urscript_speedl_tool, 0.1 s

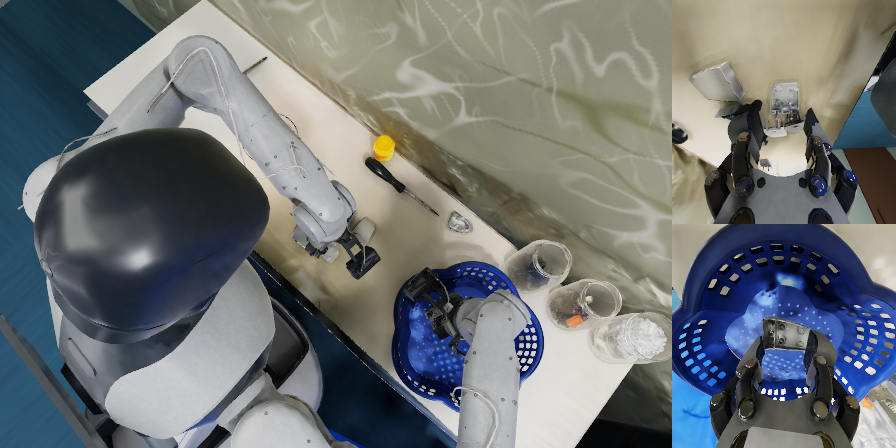R 235 1075 113, -13 98 16, 73 -1 68, 57. L -21 1097 276, 0 100 -1, -73 0 -68, 53. Camera 1137, 0 96 28, 100 0 0

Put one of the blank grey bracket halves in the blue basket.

speedl(in_tool([-0.008, 0.003, 0.037, 0.00, 0.00, 0.00]), a=5) # right
rq_move(222) # right
speedl(in_tool([0.002, -0.004, 0.034, 0.00, 0.00, 0.00]), a=5) # left
rq_move(140) # left
